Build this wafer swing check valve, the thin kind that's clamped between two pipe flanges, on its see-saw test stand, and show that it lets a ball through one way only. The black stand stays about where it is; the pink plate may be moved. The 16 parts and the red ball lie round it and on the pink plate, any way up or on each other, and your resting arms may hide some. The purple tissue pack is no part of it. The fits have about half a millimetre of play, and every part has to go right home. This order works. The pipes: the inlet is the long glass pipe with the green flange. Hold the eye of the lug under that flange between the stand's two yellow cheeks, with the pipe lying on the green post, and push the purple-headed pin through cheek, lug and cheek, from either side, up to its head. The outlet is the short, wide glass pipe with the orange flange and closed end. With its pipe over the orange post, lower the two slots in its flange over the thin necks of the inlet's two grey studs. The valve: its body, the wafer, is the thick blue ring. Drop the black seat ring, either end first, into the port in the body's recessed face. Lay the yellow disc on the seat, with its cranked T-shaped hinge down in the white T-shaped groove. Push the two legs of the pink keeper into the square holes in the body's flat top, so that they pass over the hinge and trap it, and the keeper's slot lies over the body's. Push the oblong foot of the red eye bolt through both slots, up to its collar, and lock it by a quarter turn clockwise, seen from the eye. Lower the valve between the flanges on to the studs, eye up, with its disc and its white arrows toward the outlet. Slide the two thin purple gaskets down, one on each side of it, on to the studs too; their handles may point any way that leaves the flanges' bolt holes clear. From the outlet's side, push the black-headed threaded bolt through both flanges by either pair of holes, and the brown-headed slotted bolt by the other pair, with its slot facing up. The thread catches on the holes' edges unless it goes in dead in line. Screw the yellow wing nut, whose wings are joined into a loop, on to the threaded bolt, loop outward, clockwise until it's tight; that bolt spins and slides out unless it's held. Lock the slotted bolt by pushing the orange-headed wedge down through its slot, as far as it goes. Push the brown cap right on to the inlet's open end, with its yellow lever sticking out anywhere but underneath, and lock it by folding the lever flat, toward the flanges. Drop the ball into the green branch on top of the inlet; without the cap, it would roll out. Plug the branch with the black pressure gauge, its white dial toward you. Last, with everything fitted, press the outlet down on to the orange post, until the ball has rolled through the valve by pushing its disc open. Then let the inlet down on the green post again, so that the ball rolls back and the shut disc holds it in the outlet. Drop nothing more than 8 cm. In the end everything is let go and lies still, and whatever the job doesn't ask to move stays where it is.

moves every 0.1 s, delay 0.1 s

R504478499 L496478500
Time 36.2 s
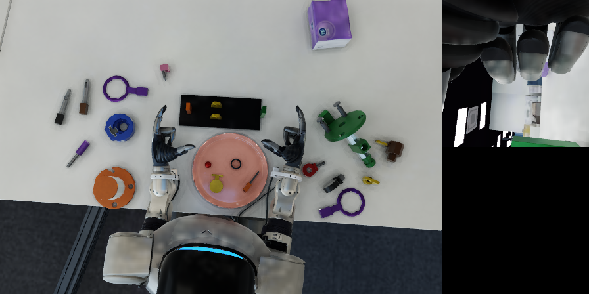C583 R535702288428488569431499428086e528694208 L476702285571452552442503582086e458694208

R508455498 L491456500
R507444496500497497500 L486442503501499502500
R504447494501494495500 L484441505502499504500
R497469490500490491500 L476455509503496510500
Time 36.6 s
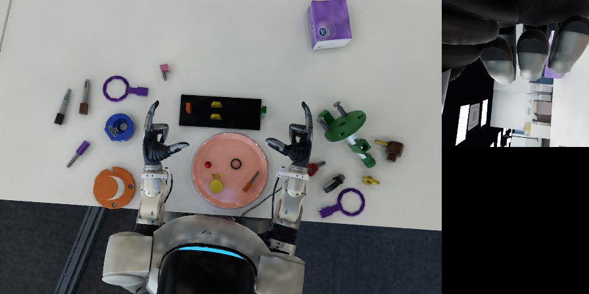C583 R537689287426490566433501426086e530694204 L473688285572454552442501582086e455693205

R491485487500487489500 L468467511503493515500
R493496491500490492500 L475482509502493511500
R491497491500490491500 L474483509503493512500
R488497489501488489500 L471481511504492514500
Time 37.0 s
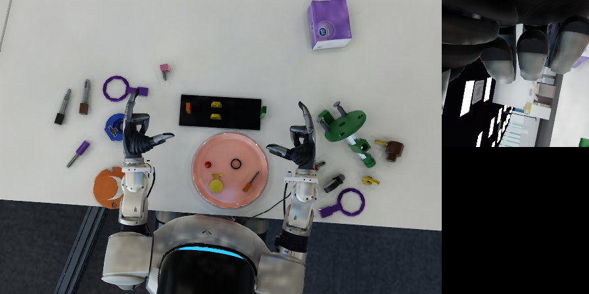C583 R534683284417499556444507417086e535692202 L465678288575462554439490579086e449692207

R491498490501490490500 L476484509504494512500
R491498490501489489494 L473483509504493513500
R489498489500488488494 L470481510504492515500
R492499491500491490500 L475483508503494513500
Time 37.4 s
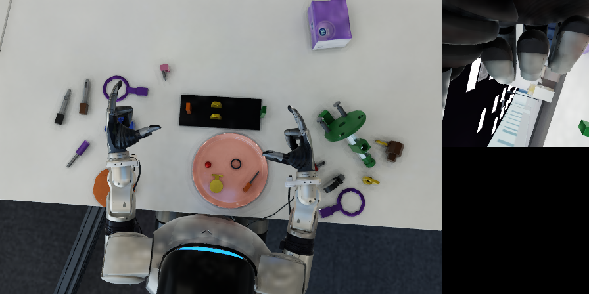C583 R530683281410508544457513410082e538691200 L457673292577471557436478574086e444692211

R491498490501490490495 L473483509503493513500
R489499489501488488495 L469481511504492515500
R492499491500490489500 L474483509504493513500
R491499490500490489495 L471484509503492513500
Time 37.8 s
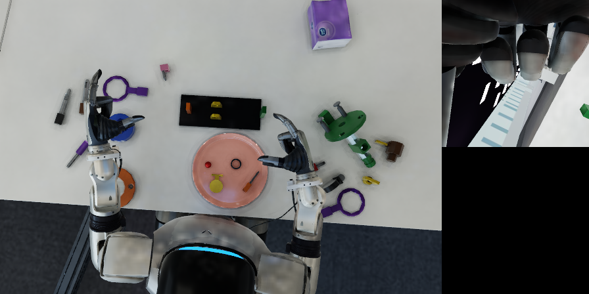C583 R526682278407519531472517406076e542689199 L449667295577481561437464569086e437690215

R490499489500488488495 L468481510504492516500
R493499491501491490500 L472483509504493514500
R492498491501490490496 L471482509504492513500
R490498489501488488495 L468479510505491515500
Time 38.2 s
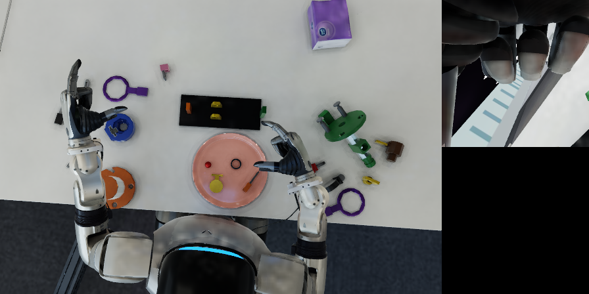C583 R522682274406529519487519403070e546687199 L442662299575491565439453564086e432687219

R492498491501490489500 L472481508505492513500
R491498491501490489495 L482489503503495507500
R490498490501488488495 L491494500502497502500
R488499487501485485500 L494494500502498502500
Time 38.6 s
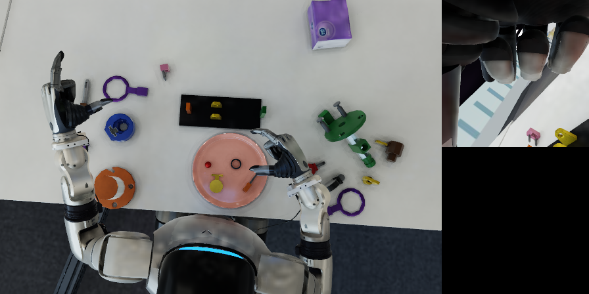C583 R517682270409542504506521402062e549685200 L436659301573497569442444559086e429684221

R487499487501485484500 L494494500502498502500
R492499491501490489500 L494494500502498502500
R493499493500492490500 L495495500
R494500493500492491500 L497497500
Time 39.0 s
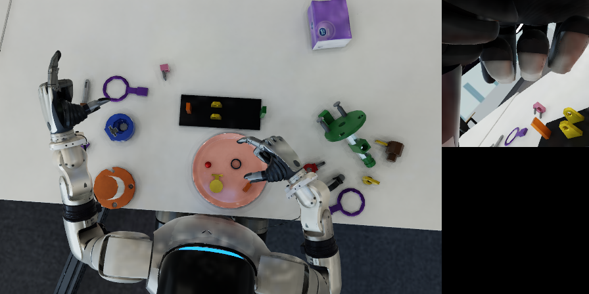C583 R512681266416553491523519405062e553683202 L434658301572497570442443558086e429684221

R494500493501491490500
R497500496500495493500
R498500497500496494500
R498499497500496494500
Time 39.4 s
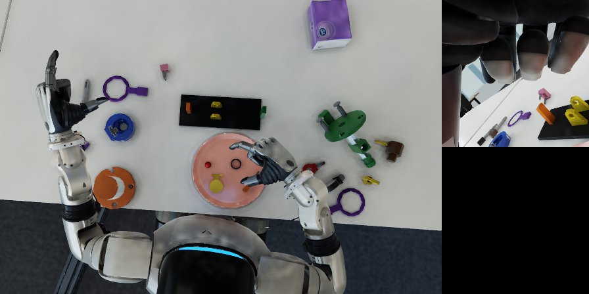C583 R509681264422560482534517407062e555682204 L434657301571497570442442557086e429684222

R498500496501495493500
R498500496501495492500
R497500497501495492500
R499499499501497494500
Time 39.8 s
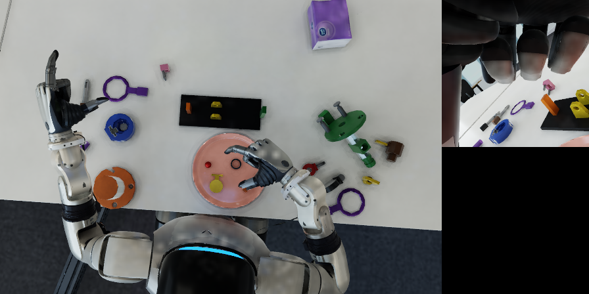C583 R507681262428565477542514410062e556682206 L434657301571497570442442557086e429684222

hold
R504500502
R504500503
R504500503
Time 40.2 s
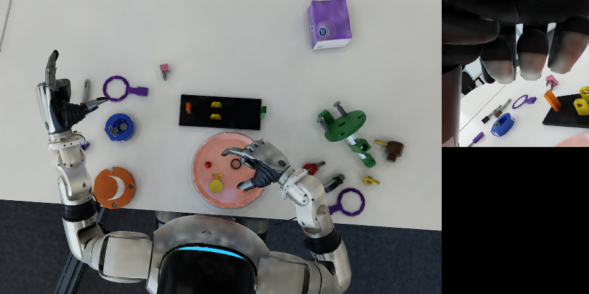C583 R506681261430567475545513412062e557681207 L434657301571497570442442557086e429684222

R503500503
R503500502
R502500501
hold
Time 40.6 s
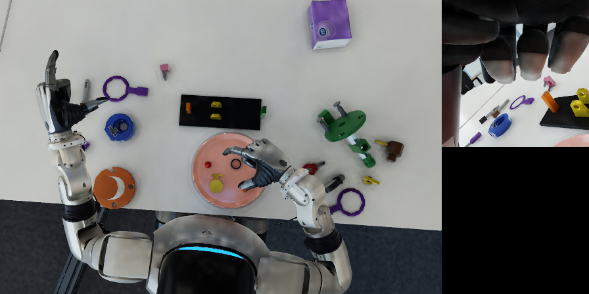C583 R507681262431568476544513411062e557681207 L434657301571497570442442557086e429684222

hold
hold
R509500504503507497500
R518500508506513494500
R525501513510517490500
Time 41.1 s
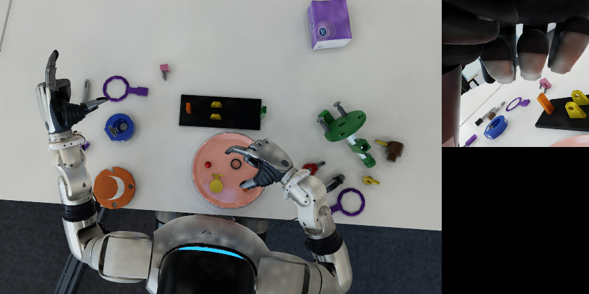C583 R509682262431570480540514409062e557681206 L434657301571497570442442557086e429684222

R528501515512517489500
R531502516513516487500
R532502515513515487500
R534502515513514486495
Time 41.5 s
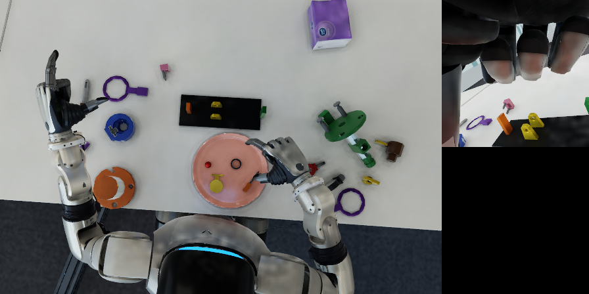C583 R518683267439579502524521405062e557679201 L434657301571497570442442557086e429684222

R535502514513513485495
R536501513513512484487
R537501511513511483490
R537501510513510482491
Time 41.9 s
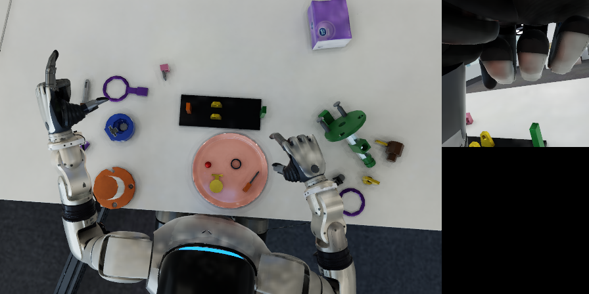C583 R530684271456587523513532406049e557677197 L434657301571497570442442557086e429684222

R537501509512509481495
R537500509512507481492
R537500508512506480495
R536501506512505480492
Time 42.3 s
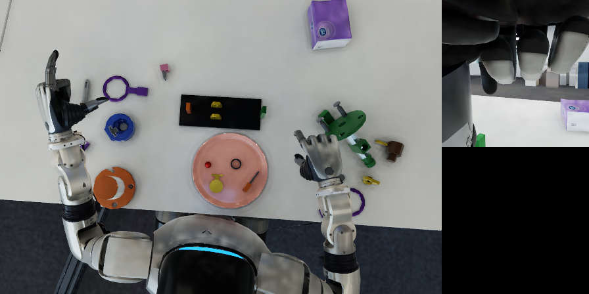C583 R542685274478589539512542410038e558676195 L434657301571497570442442557086e429684222

R534501505512504479495
R533501505511502478487
R532501505510500478490
R530502504508499478495
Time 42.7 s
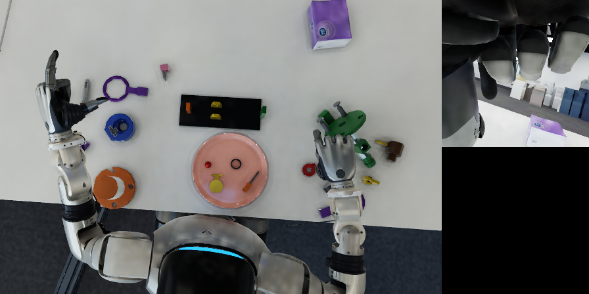C583 R553685276501586552520550416024e558674194 L434657301571497570442442557086e429684222

R529503504508498478500
R527504504507496478500
R526506504506495478500
R522509504504493478500
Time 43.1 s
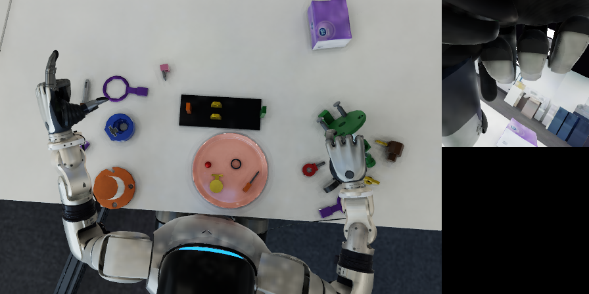C583 R562687277520577560536551422021e560673196 L434657301571497570442442557086e429684222

R519511503503493481500
R514509502502495485500
R511509502501496489500
R509507503500496491500
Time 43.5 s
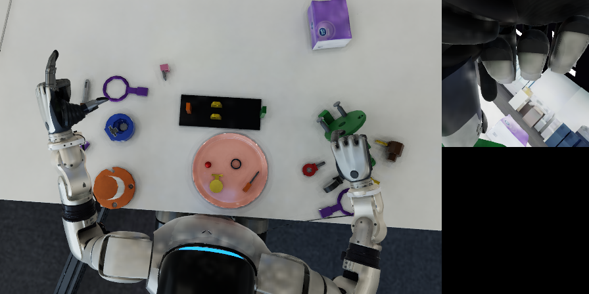C583 R568691278531570565552544427021e562671198 L434657301571497570442442557086e429684222

R508506504500497493500
R507506503500497494500
R507506503500497494500
R508505503500498493500
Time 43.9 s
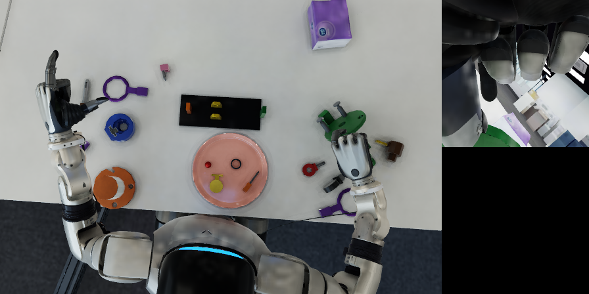C583 R570693279533567566559540430021e563671200 L434657301571497570442442557086e429684222

R507504503500498494500
R505501502501499497500
R503499501
R502498500
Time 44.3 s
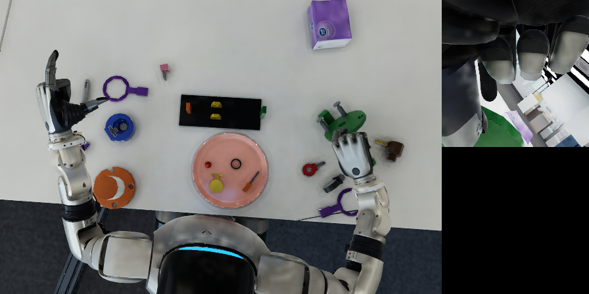C583 R571695280535566567563537431021e563671202 L434657301571497570442442557086e429684222

R502498501
R502498501
R501498500
hold
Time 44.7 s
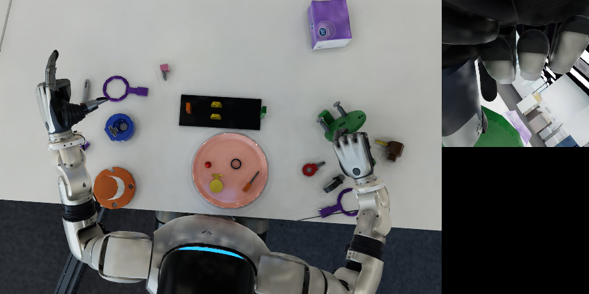C583 R571695280535565567563537431021e563671202 L434657301571497570442442557086e429684222

hold
hold
hold
hold
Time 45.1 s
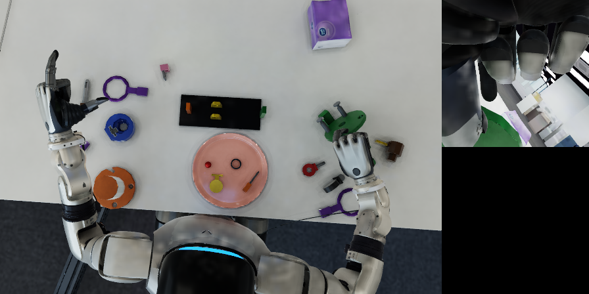C583 R571695280535565567563537432021e563671202 L434657301571497570442442557086e429684222

hold
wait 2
R502504503
R503507506499501500500
R503510507
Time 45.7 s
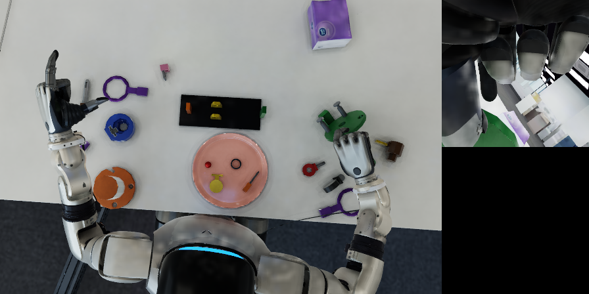C583 R572694281536564568563537432021e563671203 L434657301571497570442442557086e429684222

R501511504
R502510504
R502509505
R502509505
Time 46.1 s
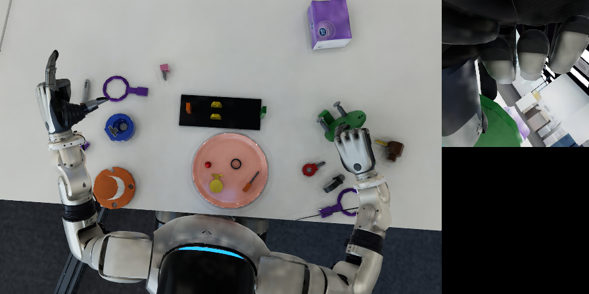C583 R573697283536565567562536431021e563672205 L434657301571497570442442557086e429684222

R501509504
R499507502
R498505501
R498503500499499500480
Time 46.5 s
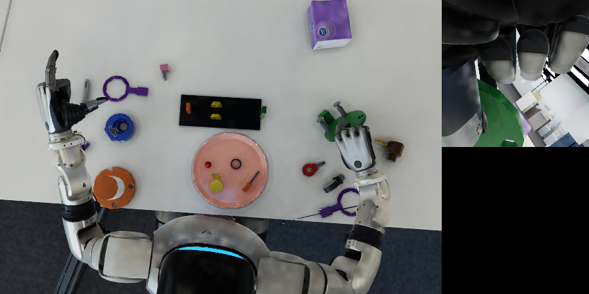C583 R574698284536565567562536431021e563673207 L434657301571497570442442557086e429684222

R498502500499499500480
R498502500499500501495
R498502500499500501495
R498502500499499501495
R499503500
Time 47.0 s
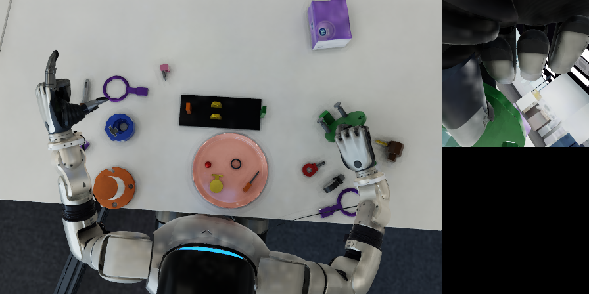C583 R574698284536565567562536431008e563673207 L434657301571497570442442557086e429684222

R499503500
R499502499
R499502499
hold
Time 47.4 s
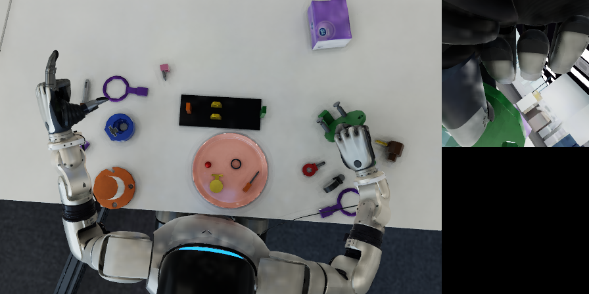C583 R574698284536565567563536431008e563673207 L434657301571497570442442557086e429684222

R499502499
R499502499
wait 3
R498486499
R497472498
R485466495500496499494
R475463496504493498494
R467461496507490497494
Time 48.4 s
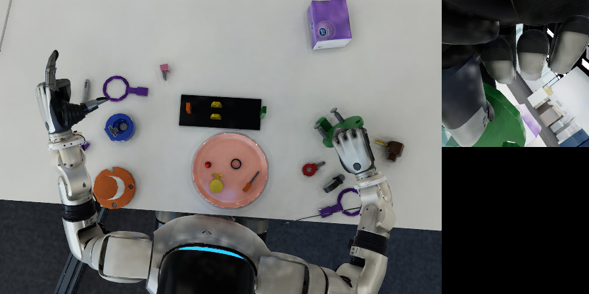C583 R570696281534570562565530430008e565670204 L434657301571497570442442557086e429684222

R477467500507493497494
R475470503507492497494
R471472504505491497494
R463473502504488497494
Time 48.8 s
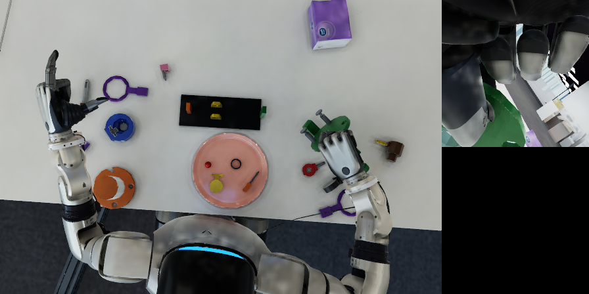C583 R559689278529569566574527439008e565666200 L434657301571497570442442557086e429684222

R472477502505491498494
R471479504505491498494
R468480506504491497494
R460479507503488497494
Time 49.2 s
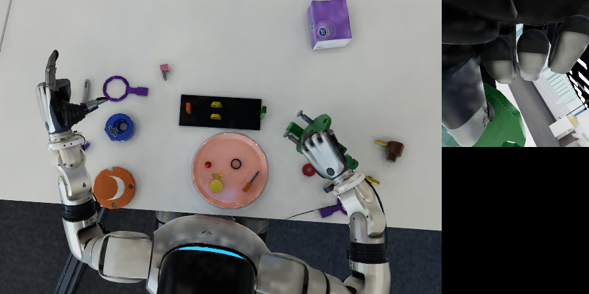C583 R548684278524568569582523449008e566665201 L434657301571497570442442557086e429684222

R470484505503491498494
R470487507502491499494
R467489510502490498494
R459488512502487498494
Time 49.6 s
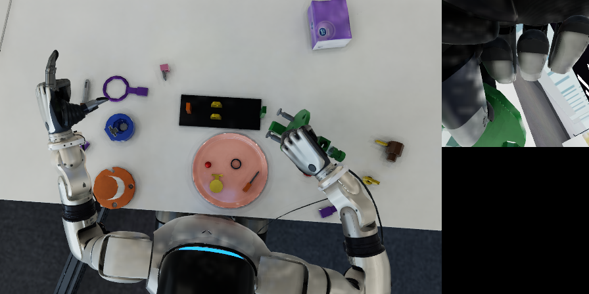C583 R538682279519568571588520458008e567664206 L434657301571497570442442557086e429684222

R471492508501491499494
R471495510500491500494
R468495514500491499494
R461494518500488499494
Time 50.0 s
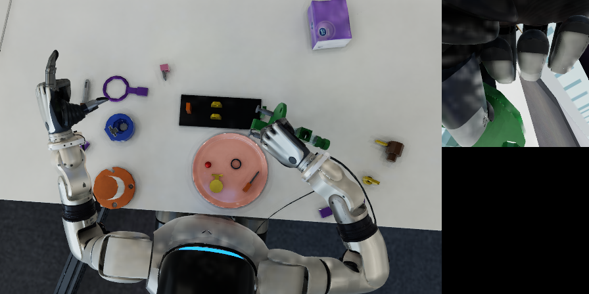C583 R526681282512568572594515470008e567666215 L434657301571497570442442557086e429684222

R473498513499492499494
R475501515499493499494
R475499518500493499494
R473496521502492500494
